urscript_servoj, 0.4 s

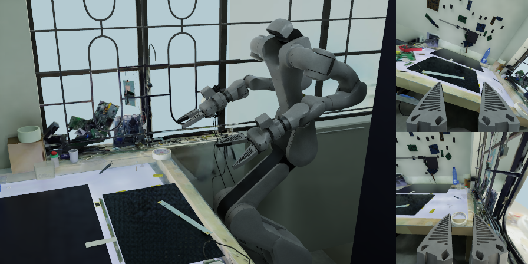R joints -136 1 4 -164 2 -33 4, 373 -229 148, 91 4 -42, 4 -100 -1, 66. L joints 141 -17 -10 -166 -17 31 -11, 353 257 173, 92 -1 -38, 12 -94 32, 119. Camera 955 1633 814, -31 -89 -34, -94 33 0
servoj([-2.3672, 0.0128, 0.0723, -2.8641, 0.0393, -0.5827, 0.0772]) # right
rq_move(114) # right
servoj([2.4602, -0.2944, -0.1659, -2.9050, -0.3046, 0.5491, -0.1942]) # left
rq_move(3) # left

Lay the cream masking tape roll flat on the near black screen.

servoj([-2.1003, -0.0257, -0.0479, -2.7683, -0.0235, -0.8244, 0.0094]) # right
rq_move(169) # right
